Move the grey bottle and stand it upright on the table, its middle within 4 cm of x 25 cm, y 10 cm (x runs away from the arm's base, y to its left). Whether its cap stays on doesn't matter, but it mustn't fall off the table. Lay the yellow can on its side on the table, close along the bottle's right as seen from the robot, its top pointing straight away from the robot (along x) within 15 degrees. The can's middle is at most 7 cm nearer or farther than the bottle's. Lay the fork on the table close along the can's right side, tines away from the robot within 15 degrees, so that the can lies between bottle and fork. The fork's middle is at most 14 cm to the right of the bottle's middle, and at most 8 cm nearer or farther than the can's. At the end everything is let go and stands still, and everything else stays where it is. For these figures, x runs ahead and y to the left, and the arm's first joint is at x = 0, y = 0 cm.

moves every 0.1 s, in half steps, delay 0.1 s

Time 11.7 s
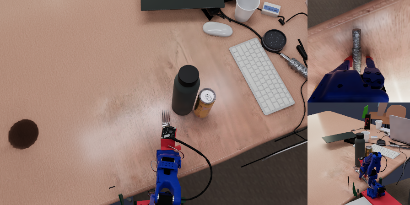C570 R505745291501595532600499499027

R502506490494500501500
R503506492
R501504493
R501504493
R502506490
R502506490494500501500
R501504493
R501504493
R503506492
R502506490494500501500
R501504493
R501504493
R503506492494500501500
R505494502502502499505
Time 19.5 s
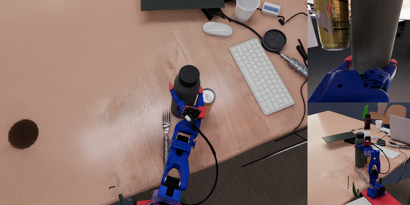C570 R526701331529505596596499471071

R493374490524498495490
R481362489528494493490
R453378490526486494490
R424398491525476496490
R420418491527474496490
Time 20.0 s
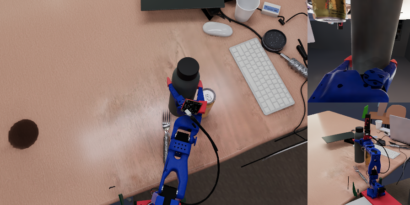C570 R519688331520505598598499480071

R429442484523478497490
R437458476520480499490
R435468472518478500490
R450464480520484499490
R454462474521484501490
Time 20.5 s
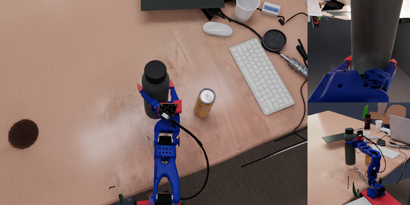C570 R500690329499507600600498502071

R449460465523482502490
R440468461521478503490
R455466473520484504490
R465470470520486504490
R459472462522482505490
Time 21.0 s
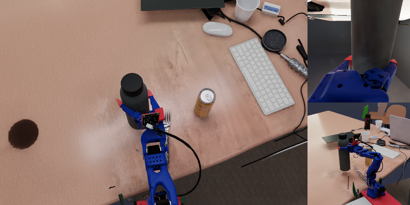C570 R489693323484506599599498516071

R461472466521482505490
R465488475516486505490
R479498479519490506490
R487498487519494506490
R491496491516496505490
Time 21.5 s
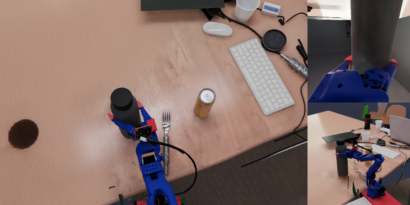C570 R482699317473504596596498527071

R496494497512498505490
R500498500506500504490
R500494500506500504490
R500496500504500503490
R498498501501500502490
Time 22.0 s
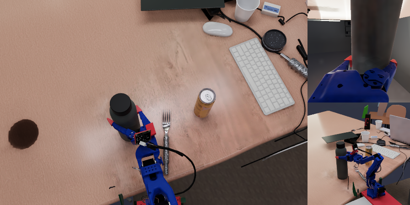C570 R481703315472503596596498528071

R498502501
R498504501498500501490
R501510502
R498514501496500500490
R498512501
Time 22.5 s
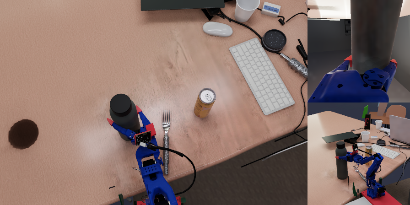C570 R481703315472501596596498528071

R498508501496500500514
R501504502496500500514
R498504501496500500512
R498508501
R499508503
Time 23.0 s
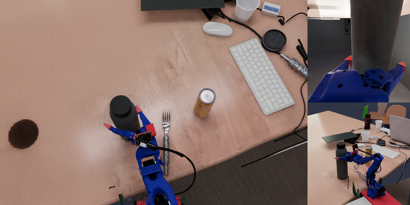C570 R481703315472501596596499528082

R499508503
R501508502
R500508500
R498508501
R498508501
R501510502
R501510502
R498508501
R498510501
R498508501
R500510500
R498508501
R499508503
R501510502
R500508500
R498510501
R513516494496504500508
R525520488496508500508
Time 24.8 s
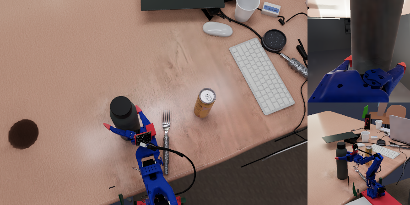C570 R481702315472500596596499528085

R543526483495516498514
R558532482495522498510
R564536484495526498512
R568538488493530499507
R554530491494524501505
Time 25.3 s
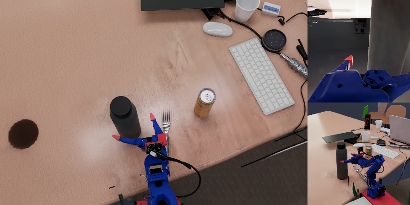C570 R493706311487499599599499513102

R554532496496524500500
R564540497493530499500
R556538496491526500500
R557534503493526499500
R565536510493528499500
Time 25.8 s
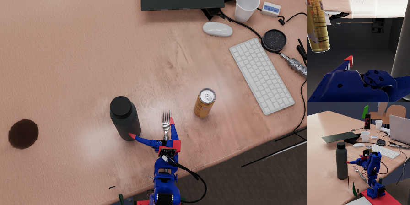C570 R507713310509499600600500491105

R562532512494526501500
R562530516496524502490
R567532518496526502490
R565528519497524499492
R546520511497516499500
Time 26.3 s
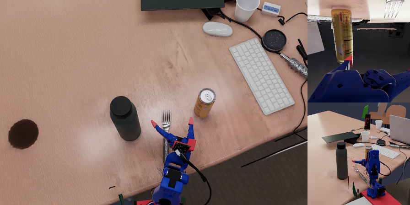C570 R522720314531502595595500469096

R537516511498512501489
R535518512496512500489
R534520510496510500493
R528520506495508503500
R522518505495508503500
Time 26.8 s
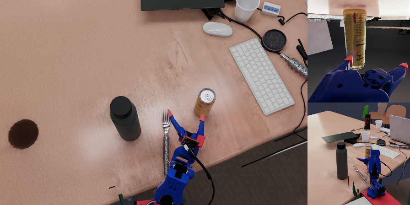C570 R530721318539498592592500461085

R521518503494506501500
R520520504492506502500
R520518504493506504500
R517518503495506503500
R516518501494504501500
